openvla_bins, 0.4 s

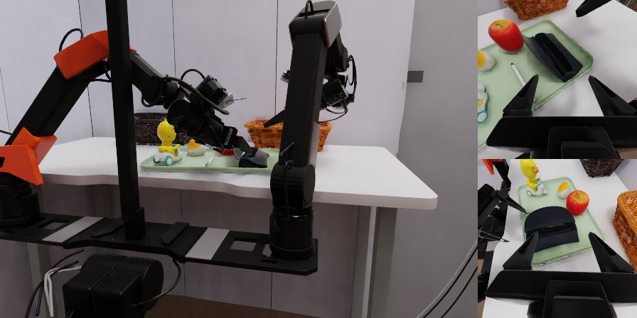R 93 -99 912, -81 39 43, 39 -19 90, 93. L -12 -27 825, 55 34 76, 76 16 -63, 93. Camera 210, 0 -98 -21

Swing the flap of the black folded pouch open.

done
